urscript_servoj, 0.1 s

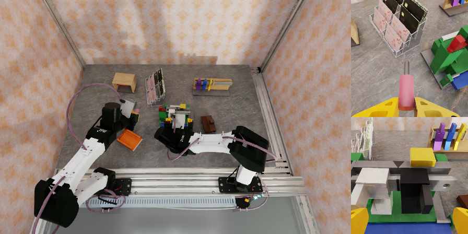R joints 66 99 56 -10 62 47, 282 -21 135, 92 -9 -38, -8 -100 4, 81. L joints -13 55 35 -16 8 5, 295 191 174, 73 -36 -58, -44 -90 1, 14. Camera -164 10 953, 49 -1 -87, -1 -100 1
servoj([1.1558, 1.7310, 0.9731, -0.1762, 1.0746, 0.8282]) # right
rq_move(33) # right
servoj([-0.2257, 0.9577, 0.6188, -0.2732, 0.1381, 0.0830]) # left
rq_move(217) # left

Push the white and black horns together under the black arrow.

servoj([1.1617, 1.7296, 0.9805, -0.1463, 1.0686, 0.8255]) # right
rq_move(31) # right
rq_move(226) # left
